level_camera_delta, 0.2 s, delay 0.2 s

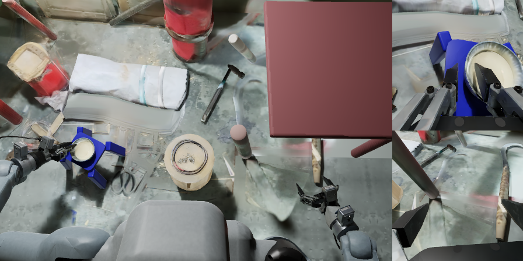R 406 1233 191, -24 57 78, 96 2 28, 101. L -525 1304 349, 49 69 53, 86 -27 -43, 23. Camera 1499, -1 95 30, 100 1 0

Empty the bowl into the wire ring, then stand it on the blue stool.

R500500500 L485448483500500500501
